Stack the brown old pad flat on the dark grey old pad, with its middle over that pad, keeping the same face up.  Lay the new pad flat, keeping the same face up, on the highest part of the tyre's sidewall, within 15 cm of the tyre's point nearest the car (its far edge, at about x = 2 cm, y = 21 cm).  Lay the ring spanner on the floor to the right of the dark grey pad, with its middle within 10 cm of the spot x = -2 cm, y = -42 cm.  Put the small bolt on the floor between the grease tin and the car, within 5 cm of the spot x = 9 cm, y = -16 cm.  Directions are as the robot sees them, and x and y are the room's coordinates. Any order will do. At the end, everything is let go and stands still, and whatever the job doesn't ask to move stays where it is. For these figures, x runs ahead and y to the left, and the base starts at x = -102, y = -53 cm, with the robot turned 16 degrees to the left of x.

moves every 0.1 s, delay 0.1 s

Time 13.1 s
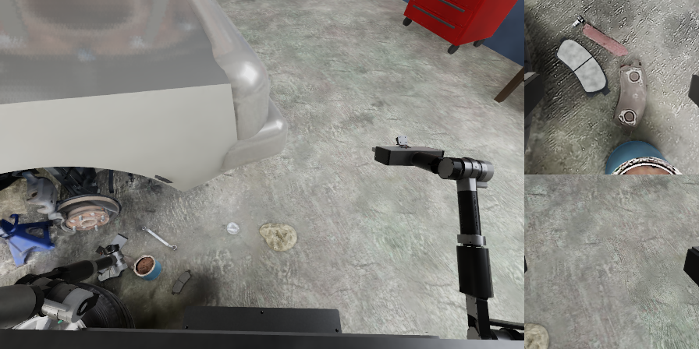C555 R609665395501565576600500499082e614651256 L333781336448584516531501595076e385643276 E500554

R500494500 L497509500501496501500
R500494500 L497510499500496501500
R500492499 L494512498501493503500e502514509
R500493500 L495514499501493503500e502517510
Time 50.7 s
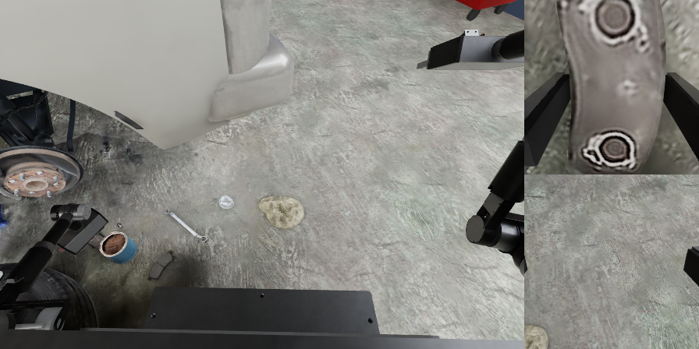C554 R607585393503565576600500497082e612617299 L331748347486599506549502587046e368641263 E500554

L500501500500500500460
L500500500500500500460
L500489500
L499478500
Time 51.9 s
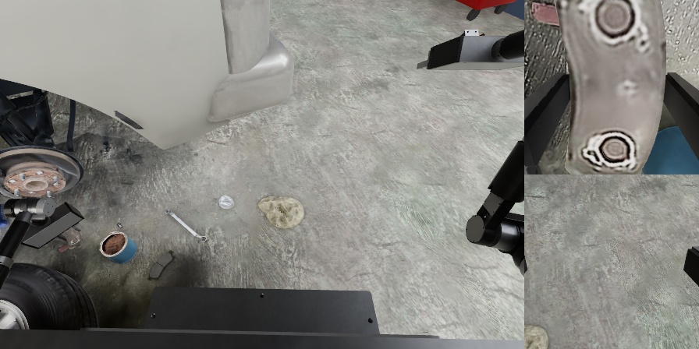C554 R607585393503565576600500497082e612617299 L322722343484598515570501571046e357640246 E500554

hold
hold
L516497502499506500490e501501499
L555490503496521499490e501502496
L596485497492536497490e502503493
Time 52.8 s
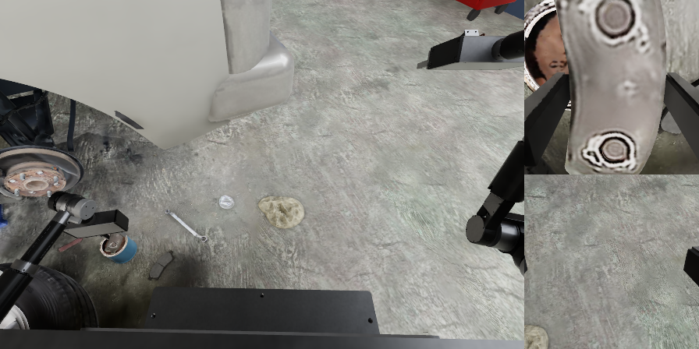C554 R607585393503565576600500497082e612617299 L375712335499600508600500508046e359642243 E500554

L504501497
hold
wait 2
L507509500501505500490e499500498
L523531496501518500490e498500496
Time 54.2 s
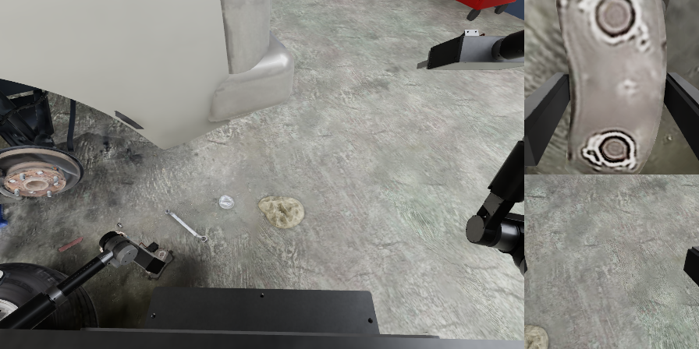C554 R607585393503565576600500497082e612617299 L399741323506599509585500447046e357642238 E500554

hold
L502502499
L504504498501500499490
L504504498
L503504499501500500490
L503502499
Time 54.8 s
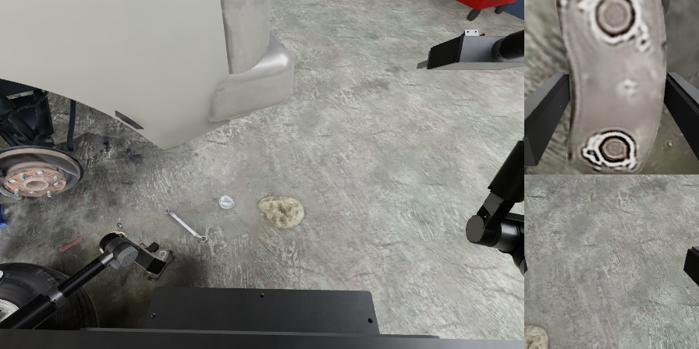C554 R607585393503565576600500497082e612617299 L399742323506599511585501447046e357642238 E500554

L502502499
L501504499501500499490
L501504499
L501504499
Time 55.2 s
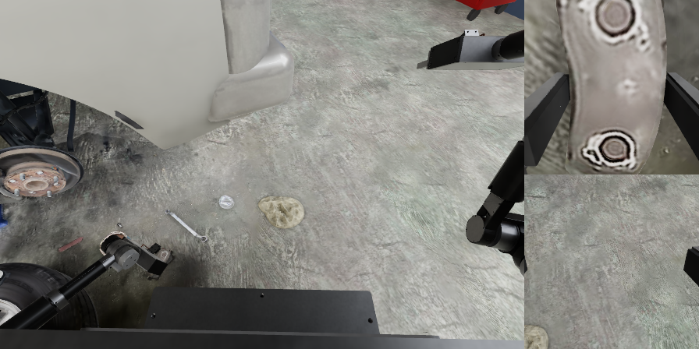C554 R607585393503565576600500497082e612617299 L400743322507599512585500448046e358642237 E500554

L501503500
L500503499
L500504500
L500504500
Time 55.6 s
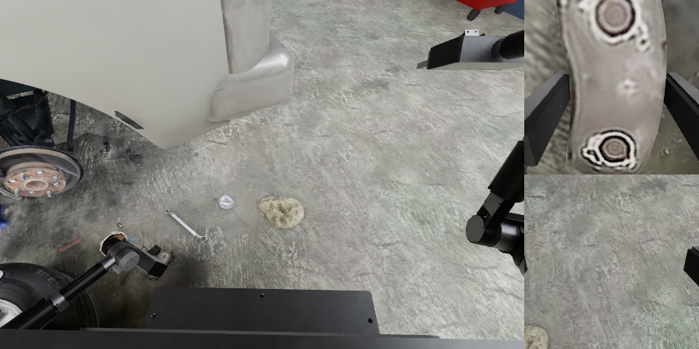C554 R607585393503565576600500497082e612617299 L400745322507599511585500448046e358643236 E500554

L500503500
L500503500
L500504501
L500503500
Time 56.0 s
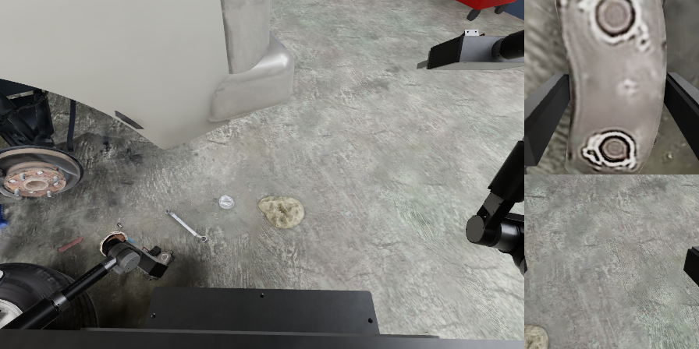C554 R607585393503565576600500497082e612617299 L400746322507599512585500448047e358643236 E500554

hold
hold
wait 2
L500501500500500500514
L500501500500500500513
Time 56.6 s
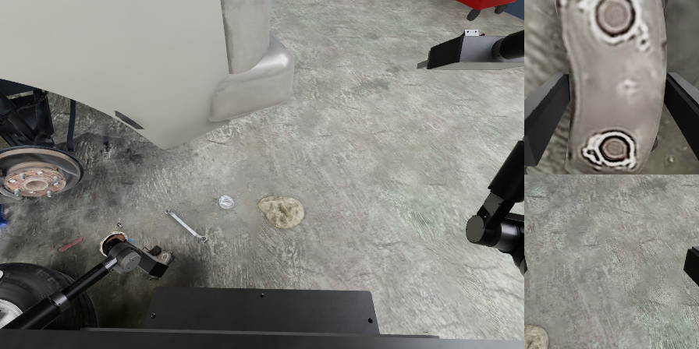C554 R607585393503565576600500497082e612617299 L400746322507599512585500448051e358643237 E500554

L501500500500500500508
hold
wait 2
L499490500
L499479501
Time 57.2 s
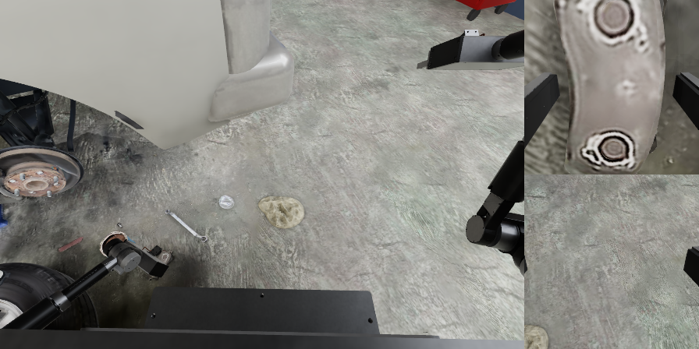C554 R607585393503565576600500497082e612617299 L401744322507599512585500447060e358642236 E500554

L500463501501500500510
L500451501501500500510
L501447501
L500447500
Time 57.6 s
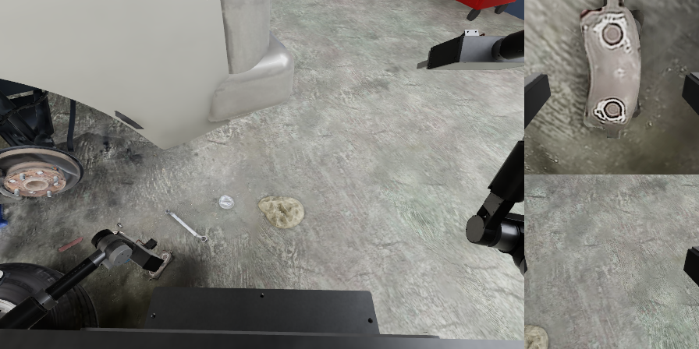C554 R607585393503565576600500497082e612617299 L401725323507599513585501447070e354641235 E500554

L500470501
L500494501
hold
hold
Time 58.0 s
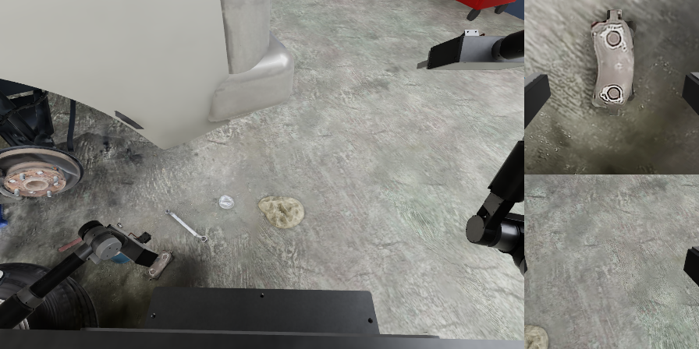C554 R607585393503565576600500497082e612617299 L401717323507599513585501447070e352639236 E500554

hold
hold
hold
hold
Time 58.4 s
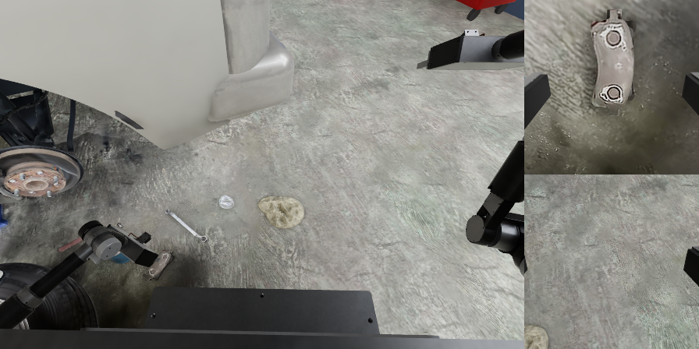C554 R607585393503565576600500497082e612617299 L401717323507599513585501447070e352639236 E500554

hold
hold
hold
hold
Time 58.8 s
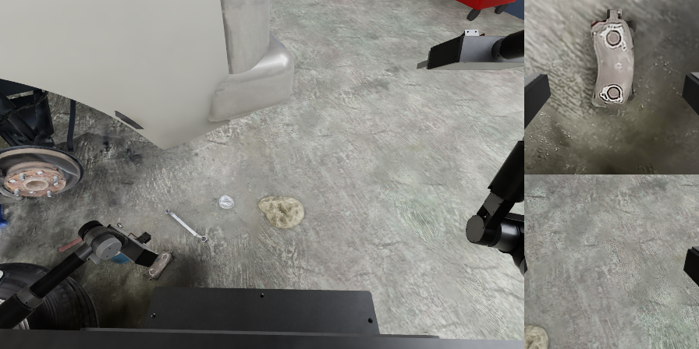C554 R607585393503565576600500497082e612617299 L401717323507599513585501447070e352639236 E500554

hold
hold
hold
hold
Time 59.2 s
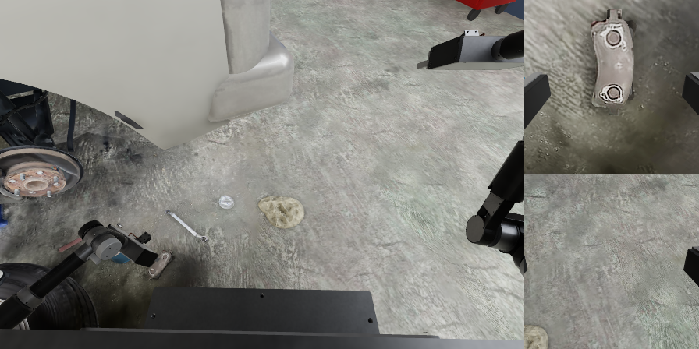C554 R607585393503565576600500497082e612617299 L401717323507599513585501447070e352639236 E500554

done
